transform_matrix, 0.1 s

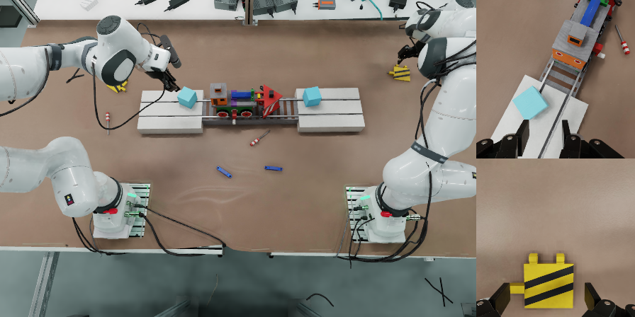R 659 -759 58, 4 3 -100, -15 -99 -3, 87. L 397 280 264, 14 -28 -95, -90 -44 -1, 41. Camera -248 14 1157, 36 2 -93, 1 -100 -2
right matrix: 0.988 -0.149 0.045 0.659 -0.150 -0.988 0.026 -0.759 0.040 -0.033 -0.999 0.058; gripper: 0.087
left matrix: 0.417 -0.897 0.145 0.397 -0.854 -0.441 -0.277 0.280 0.313 -0.008 -0.950 0.264; gripper: 0.041

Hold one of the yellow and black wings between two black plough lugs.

right matrix: 0.988 -0.150 0.044 0.659 -0.151 -0.988 0.027 -0.758 0.039 -0.033 -0.999 0.044
left matrix: 0.417 -0.897 0.145 0.397 -0.854 -0.441 -0.277 0.281 0.313 -0.008 -0.950 0.264
